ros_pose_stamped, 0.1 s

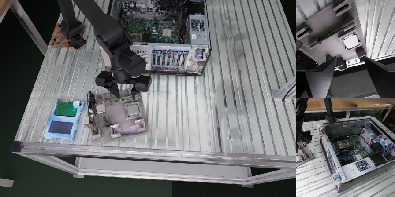R 423 -81 103, 29 -23 -93, 87 46 16, 57. Camera 710 -277 749, -31 34 -89, 74 67 0
pose: {position: {x: 0.4231, y: -0.0809, z: 0.1034}, orientation: {x: 0.517, y: 0.835, z: -0.019, w: 0.187}}
gripper: {position: 0.0570}

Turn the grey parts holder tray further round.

pose: {position: {x: 0.4168, y: -0.0948, z: 0.1264}, orientation: {x: 0.691, y: 0.696, z: 0.022, w: 0.192}}
gripper: {position: 0.0572}
